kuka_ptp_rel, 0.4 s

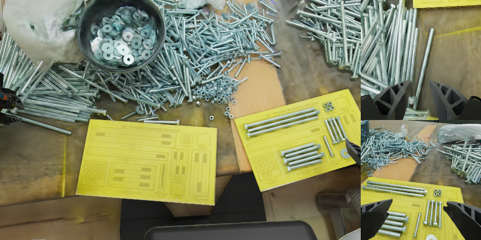R joints -130 -76 151 -121 10 28 71, 253 -415 155, 77 29 -57, 35 -94 -1, 79. L joints 136 13 -112 -86 -15 -9 -59, 372 452 106, 8 -14 -99, -99 12 -10, 25. Camera 93 33 804, 33 -1 -94, -4 -100 0

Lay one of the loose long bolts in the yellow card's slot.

L: PTP_REL {A1 6.03, A2 8.32, A3 0.02, A4 1.19, A5 4.34, A6 -2.74, A7 3.16}
L: GRIP(24.0)
